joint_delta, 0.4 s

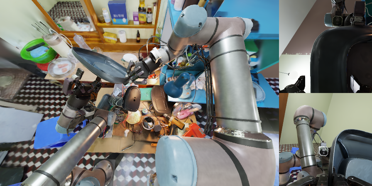R joints 88 -58 45 -5 -37 -1, 499 65 475, -54 82 -20, 77 57 28, 8. L joints 79 -77 123 -259 -113 -100, 512 191 524, 68 -52 51, 44 -26 -86, 88. Camera 305 -13 790, 41 3 -91, 3 -100 -2

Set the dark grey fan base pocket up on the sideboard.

R500500500500500500492 L485503478522514505500
